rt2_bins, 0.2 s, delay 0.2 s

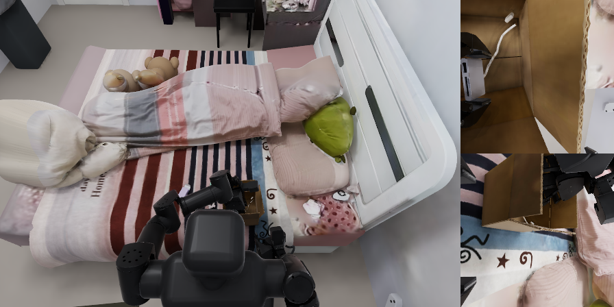R 265 -221 135, 82 15 -55, 17 -99 -2, 105. L 383 -119 86, -30 -40 -87, -95 9 28, 55. Camera -108 -39 1360, 55 -1 -83, 0 -100 1

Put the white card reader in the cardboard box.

0 128 128 128 128 128 128 0 127 128 123 128 128 128 153
